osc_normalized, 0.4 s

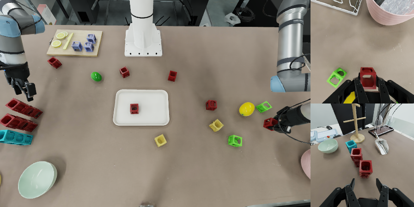R 489 -568 123, 49 -29 -82, -51 -86 0, 72. L 659 660 68, 0 0 -100, 85 -53 0, 45. Camera 804 10 700, -41 7 -91, 5 100 5

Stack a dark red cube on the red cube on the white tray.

[0.000, 0.000, 0.000, 0.000, 0.000, 0.000, -0.63, -0.003, 0.000, 0.140, 0.000, 0.000, 0.000, 0.88]
